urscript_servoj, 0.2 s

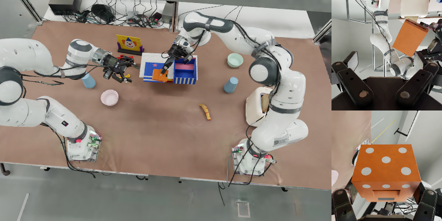R joints 18 35 28 -86 51 91 129, 306 53 329, -82 48 -31, -44 -18 88, 72. L joints -33 -22 15 -155 -77 104 -47, 270 187 353, -29 -93 -22, 96 -30 -1, 85. Camera -292 -4 1190, 40 2 -92, 8 -100 2
servoj([0.3135, 0.6105, 0.4802, -1.5070, 0.8935, 1.5835, 2.2600]) # right
rq_move(38) # right
servoj([-0.5774, -0.3873, 0.2627, -2.7071, -1.3455, 1.8089, -0.8213]) # left
rq_move(1) # left

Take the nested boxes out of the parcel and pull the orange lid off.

servoj([0.3214, 0.6116, 0.4952, -1.5542, 1.0158, 1.6120, 2.4506]) # right
rq_move(159) # right
servoj([-0.5702, -0.4375, 0.2585, -2.7427, -1.3854, 1.8405, -0.8303]) # left
rq_move(0) # left
